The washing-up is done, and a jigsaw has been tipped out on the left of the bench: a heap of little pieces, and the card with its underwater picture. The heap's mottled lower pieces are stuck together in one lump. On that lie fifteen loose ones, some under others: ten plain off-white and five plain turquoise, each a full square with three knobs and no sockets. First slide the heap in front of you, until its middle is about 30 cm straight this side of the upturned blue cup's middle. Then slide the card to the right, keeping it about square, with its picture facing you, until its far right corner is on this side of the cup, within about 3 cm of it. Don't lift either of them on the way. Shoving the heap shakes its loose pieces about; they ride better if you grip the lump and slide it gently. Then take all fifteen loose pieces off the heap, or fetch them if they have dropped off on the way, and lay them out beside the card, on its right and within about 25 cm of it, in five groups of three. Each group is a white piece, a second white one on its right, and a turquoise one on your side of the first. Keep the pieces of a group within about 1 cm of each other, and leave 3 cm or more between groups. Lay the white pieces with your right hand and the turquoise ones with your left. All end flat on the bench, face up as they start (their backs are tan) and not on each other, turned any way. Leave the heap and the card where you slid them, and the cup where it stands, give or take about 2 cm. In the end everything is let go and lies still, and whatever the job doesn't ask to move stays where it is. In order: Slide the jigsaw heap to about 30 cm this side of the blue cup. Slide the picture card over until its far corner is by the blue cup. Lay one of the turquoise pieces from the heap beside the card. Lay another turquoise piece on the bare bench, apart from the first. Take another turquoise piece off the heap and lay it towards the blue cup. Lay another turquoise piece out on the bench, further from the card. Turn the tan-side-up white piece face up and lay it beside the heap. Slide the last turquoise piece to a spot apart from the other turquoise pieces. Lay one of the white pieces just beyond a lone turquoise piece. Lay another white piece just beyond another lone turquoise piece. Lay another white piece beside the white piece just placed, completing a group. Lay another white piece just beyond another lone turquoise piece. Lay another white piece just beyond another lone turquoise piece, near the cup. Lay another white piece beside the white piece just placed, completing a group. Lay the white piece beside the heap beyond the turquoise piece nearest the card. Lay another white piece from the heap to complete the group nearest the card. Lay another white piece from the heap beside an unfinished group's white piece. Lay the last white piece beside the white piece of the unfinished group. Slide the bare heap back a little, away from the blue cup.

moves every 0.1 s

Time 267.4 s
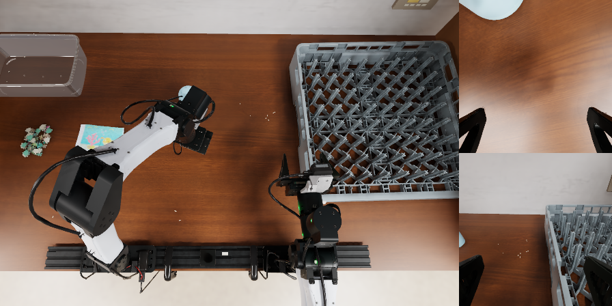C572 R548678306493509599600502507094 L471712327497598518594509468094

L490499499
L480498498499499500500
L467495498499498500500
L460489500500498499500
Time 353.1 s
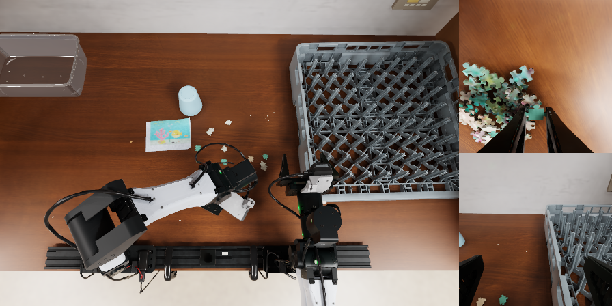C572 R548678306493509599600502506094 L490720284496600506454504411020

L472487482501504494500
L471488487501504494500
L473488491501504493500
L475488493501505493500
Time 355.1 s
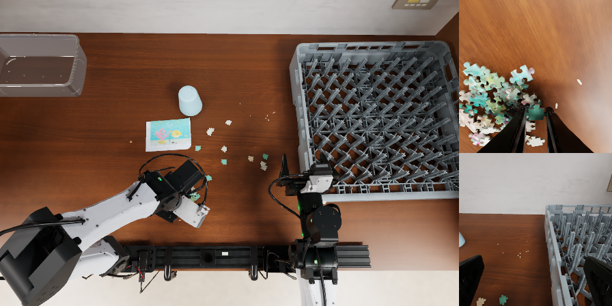C572 R548678306493509599600502506094 L462721279499600503454503411020

L505498496499504497500
L505498496499504496500
L505498496499504496500
L505498496499504497500
L505498496499504497500
L505498496499504497500
L509489501502504494500
L514480506504504492500
L514479506505504492500
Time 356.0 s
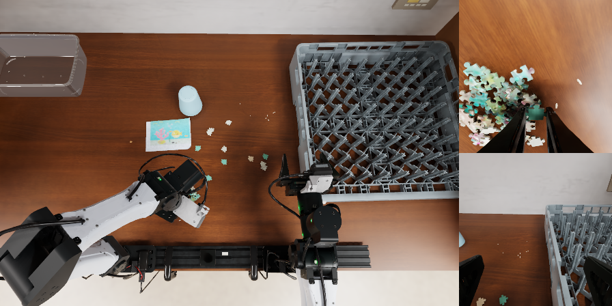C572 R548678306493509599600502506094 L462720279500600503454503411020

L515478507505504492500
L513482505504504493500
L512486504503504494500
L511488502502504494500
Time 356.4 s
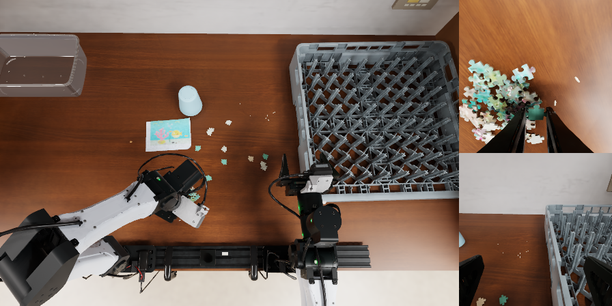C572 R548678306493509599600502506094 L462720279500600503454502411020

L509490501501504495500
L508492499501504496500
L507494498500504496500
L507494498500504496500
L507494498500504496500
L507493498501504496500
L508493499501504496500
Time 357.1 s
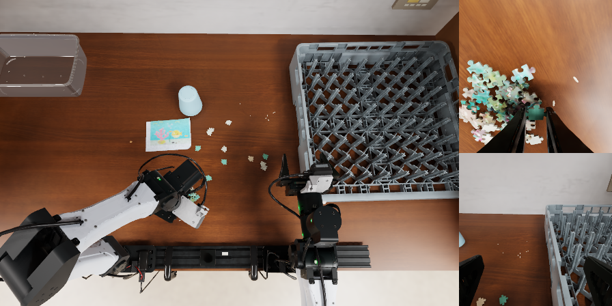C572 R548678306493509599600502506094 L462720278499600502453502412020

L507493499501503496500
L507493500501502496500
L505494500501501497500
L504497501
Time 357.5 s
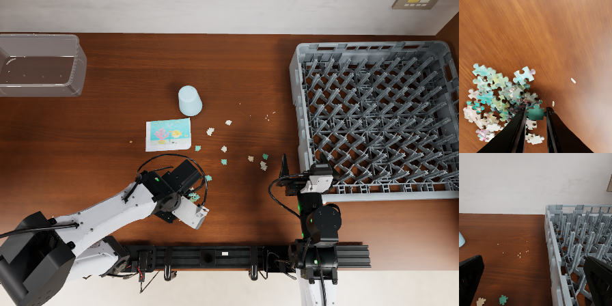C572 R548678306493509599600502506094 L463719278502600502452503412020

L503498501
L502499501
L502499502
L502499502
L502499502
L502499502
L501499502
L501499502
L501499502
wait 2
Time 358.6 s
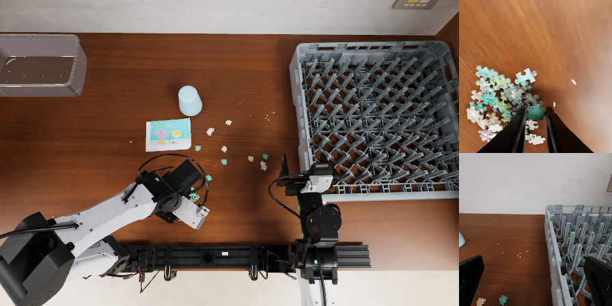C572 R548678306493509599600502506094 L463719278503600502452503412020

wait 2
L504493505502500498500
L508487510505500496500
L507483509504500496500
L503483504
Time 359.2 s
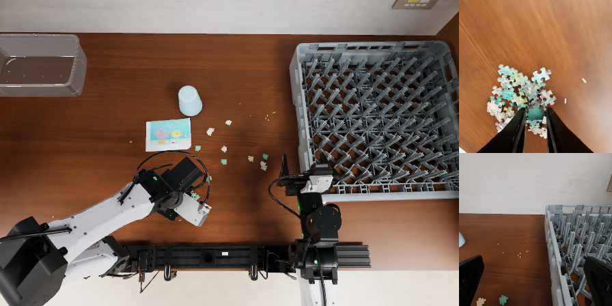C572 R548678306493509599600502506094 L466715281506600506452509413020

L501487504500498500500
L503489507500495500500
L509493518499490501500
L512497526498486502500
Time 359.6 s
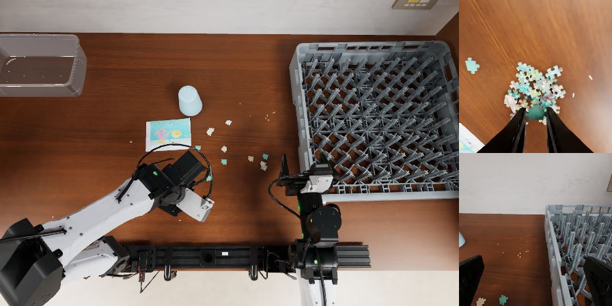C572 R548678306493509599600502506094 L469710284508599508455510411020

L514503533497484503500
L512505535497483503500
L509505531498485503500
L508505532498486504500
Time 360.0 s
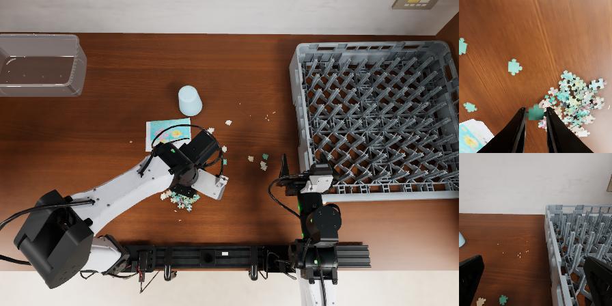C572 R548678306493509599600502506094 L476709295506600507467508406020

L509505534497485504500
L508506532498486504500
L508507533498486504500
L509507534497485504500
